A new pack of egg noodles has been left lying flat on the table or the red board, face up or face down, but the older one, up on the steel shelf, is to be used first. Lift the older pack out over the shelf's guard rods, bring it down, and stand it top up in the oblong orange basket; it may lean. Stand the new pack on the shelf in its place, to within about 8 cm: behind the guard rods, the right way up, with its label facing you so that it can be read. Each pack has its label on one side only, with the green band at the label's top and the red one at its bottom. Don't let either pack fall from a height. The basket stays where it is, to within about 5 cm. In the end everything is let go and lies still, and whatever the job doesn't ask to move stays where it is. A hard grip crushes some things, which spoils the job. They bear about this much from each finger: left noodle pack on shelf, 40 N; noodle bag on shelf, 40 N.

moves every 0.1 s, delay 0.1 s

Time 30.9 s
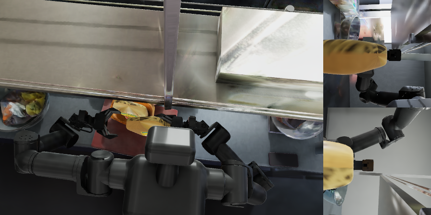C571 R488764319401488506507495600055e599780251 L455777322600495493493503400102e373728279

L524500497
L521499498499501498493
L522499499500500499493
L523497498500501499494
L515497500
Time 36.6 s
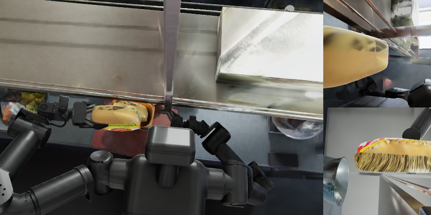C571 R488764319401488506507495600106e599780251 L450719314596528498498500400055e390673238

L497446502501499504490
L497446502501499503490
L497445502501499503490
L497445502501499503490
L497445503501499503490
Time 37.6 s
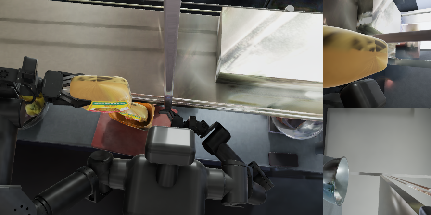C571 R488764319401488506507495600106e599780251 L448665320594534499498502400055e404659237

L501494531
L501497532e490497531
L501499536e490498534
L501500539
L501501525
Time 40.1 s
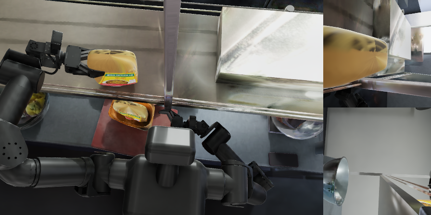C571 R488764319401488506507495600106e599780251 L450691353594534499498501400055e394661269

L499502501e496504499
L499502501e496504499
hold
hold
hold
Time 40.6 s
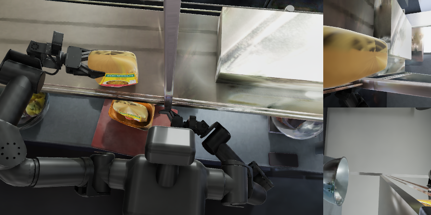C571 R488764319401488506507495600106e599780251 L450692353594534499498501400055e393662269

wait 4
L500501500
L500501500500499500538
L499501500500499500538
L499501499500500500529
L499501499499500500510
L498501499
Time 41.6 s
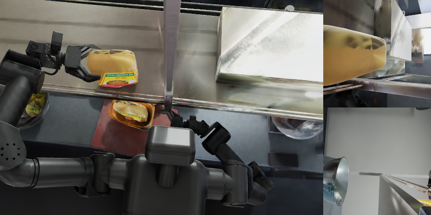C571 R488764319401488506507495600106e599780251 L450691353594534500499501400091e393662269

L497500500e495505500
L484491500e494506498
L473482500
L470475501501498500500
L472473500501496500500
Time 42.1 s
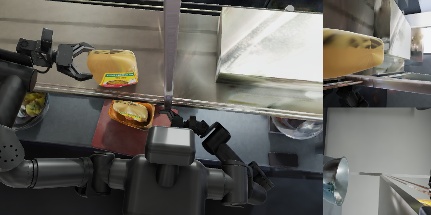C571 R488764319401488506507495600106e599780251 L443686353594534499499500400092e392664268

L475470498500494501500
L477468497500493501500
L487480498501495501500e500500491
L496493499e497503496
hold
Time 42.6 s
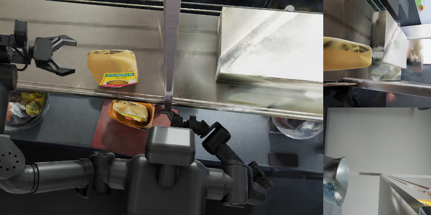C571 R488764319401488506507495600106e599780251 L433674352594534507507501400092e393662263

hold
hold
hold
hold
hold
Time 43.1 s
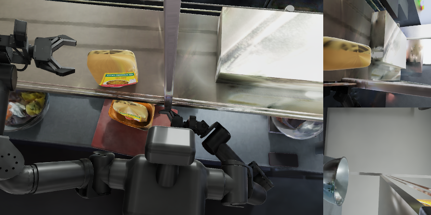C571 R488764319401488506507495600106e599780251 L433674352594534507507501400092e393662263

hold
hold
hold
hold
hold
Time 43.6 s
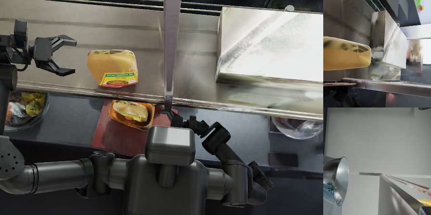C571 R488764319401488506507495600106e599780251 L433674352594534507507501400092e393662263

hold
hold
hold
hold
hold
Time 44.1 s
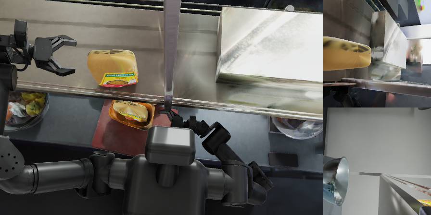C571 R488764319401488506507495600106e599780251 L433674352594534507507501400092e393662263

done
